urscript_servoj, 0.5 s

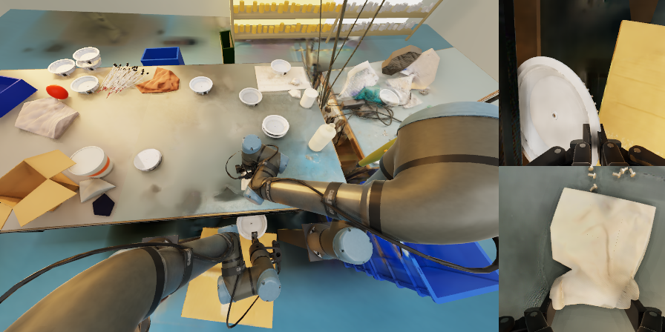R joints -33 -108 -121 -41 88 -132, 381 -51 5, 0 -1 -100, -16 99 -1, 75. L joints -171 -116 -131 -22 113 4, 35 -57 -63, 37 2 -93, -93 -6 -37, 9. Camera 89 7 757, 40 -8 -91, -8 -100 5
servoj([-0.5725, -1.8860, -2.1120, -0.7165, 1.5420, -2.3106]) # right
rq_move(36) # right
servoj([-2.9907, -2.0322, -2.2926, -0.3769, 1.9670, 0.0778]) # left
rq_move(228) # left

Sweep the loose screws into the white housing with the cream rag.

servoj([-0.5204, -1.8373, -2.1809, -0.6892, 1.5459, -2.2847]) # right
rq_move(35) # right
rq_move(254) # left
